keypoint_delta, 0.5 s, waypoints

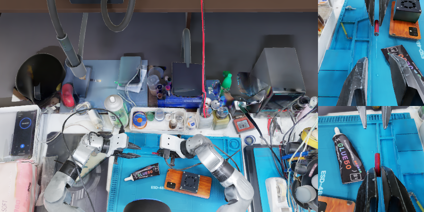R -18 970 302, -78 63 4, 8 4 100, 6. L -94 969 307, 90 43 -6, -4 -4 -100, 22. Camera 1043, -2 89 45, 100 2 0

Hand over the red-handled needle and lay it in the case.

R496494503499498507498497495 L506494502501500503502497494
